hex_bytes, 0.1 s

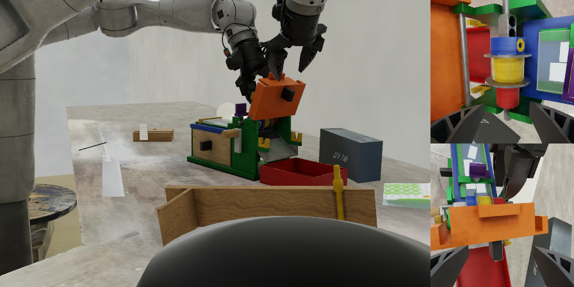R 169 40 1024, -6 81 58, 84 -27 47, 64. L 128 126 1154, 29 88 -38, -56 48 68, 53. Camera 294, 0 19 98, 100 0 0

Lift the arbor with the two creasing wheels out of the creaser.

8008008008008008004757FF80E8447DE7FD7FC907
